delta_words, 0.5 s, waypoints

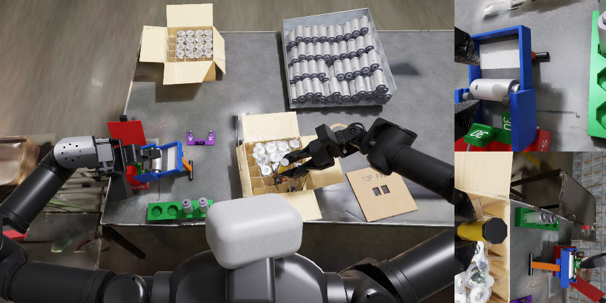R 163 974 434, -79 60 -11, -14 0 99, 22. L -268 1004 499, 31 87 39, -93 36 -5, 44. Camera 1153, -1 89 46, 100 1 0

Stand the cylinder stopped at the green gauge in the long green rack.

R right 2 down 19 near 3 tipnear 1 cw 1 tipright 1 close 22 L right 5 down 45 near 2 tipleft 3 open 1
